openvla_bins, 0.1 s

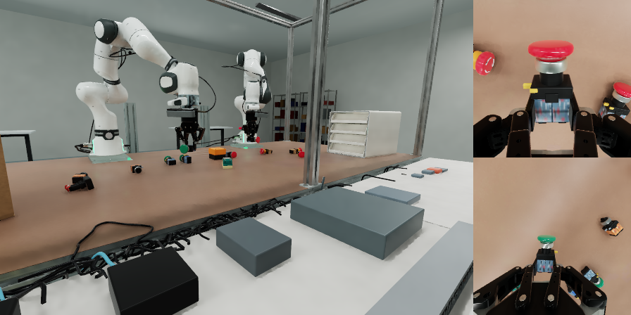R -208 -48 1041, 0 98 21, -97 -6 25, 36. L 90 -121 1470, -3 98 19, -64 13 -75, 35. Camera 245, 1 -99 -17

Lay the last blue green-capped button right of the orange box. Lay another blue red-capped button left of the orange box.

127 124 147 128 115 126 1 117 137 132 128 137 130 0
